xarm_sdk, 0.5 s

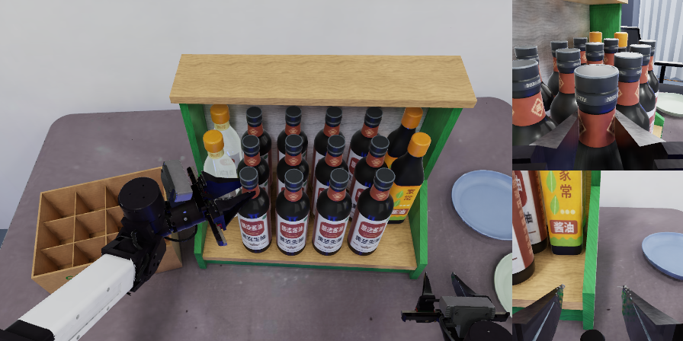R 275 -297 136, 97 -1 -26, -1 -100 0, 46. L 384 60 277, 42 -91 -2, -91 -42 1, 27. Camera -21 3 871, 60 5 -80, 2 -100 -5
right.set_servo_cartesian([274.9, -296.7, 135.8, 179.3, -74.9, 0.1])
right.set_gripper_position(449)
left.set_servo_cartesian([384.4, 59.5, 277.1, 159.2, -88.9, -44.3])
left.set_gripper_position(265)

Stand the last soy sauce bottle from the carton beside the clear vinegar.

right.set_servo_cartesian([274.9, -296.7, 135.8, 179.5, -75.0, -0.1])
right.set_gripper_position(447)
left.set_servo_cartesian([377.7, 73.1, 275.8, 183.9, -89.5, -69.1])
left.set_gripper_position(456)
